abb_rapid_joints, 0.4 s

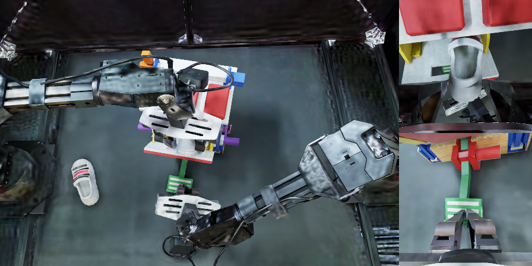R joints 20 39 -7 -45 65 -34, -45 32 23, 60 22 -77, -9 -94 -34, 0. L joints 4 16 -15 -4 83 -69, 5 11 206, -6 -11 -99, -31 -94 12, 45. Camera -231 -17 837, 39 0 -92, -3 -100 -1
T_ROB_R: MoveAbsJ [20.4,38.9,-6.6,-45.0,65.5,-34.3], vmax, fine, tool0;
T_ROB_R: g_MoveTo 0.0;
T_ROB_L: MoveAbsJ [4.0,16.1,-15.0,-4.2,82.5,-68.9], vmax, fine, tool0;
T_ROB_L: g_MoveTo 45.3;

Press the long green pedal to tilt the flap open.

T_ROB_R: MoveAbsJ [20.3,39.4,-6.7,-44.7,65.4,-34.6], vmax, fine, tool0;
T_ROB_L: MoveAbsJ [4.2,16.5,-15.2,-4.1,83.1,-69.9], vmax, fine, tool0;
T_ROB_L: g_MoveTo 0.2;
